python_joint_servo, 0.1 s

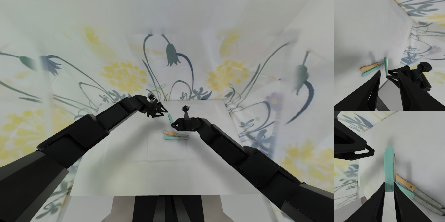R joints -7 24 43 -104 -65 -23 48, 424 -25 109, 23 67 -70, 21 -74 -64, 19. L joints 28 -28 -51 89 107 31 -51, 493 35 139, -2 -79 -62, 19 -61 77, 39. Torso joints 20. Base. Camera 223 23 641, 49 -1 -87, 0 -100 1
right.servo_j([-0.121, 0.423, 0.754, -1.809, -1.143, -0.400, 0.841])
right.gripper.move(0.019)
left.servo_j([0.495, -0.490, -0.891, 1.555, 1.867, 0.549, -0.888])
left.gripper.move(0.039)
torso.move(0.020)
base.move(0.000, 0.000, 0.000)

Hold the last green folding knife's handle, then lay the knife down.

right.servo_j([-0.121, 0.425, 0.753, -1.814, -1.143, -0.400, 0.841])
right.gripper.move(0.000)
left.servo_j([0.495, -0.490, -0.895, 1.551, 1.865, 0.548, -0.889])
left.gripper.move(0.040)
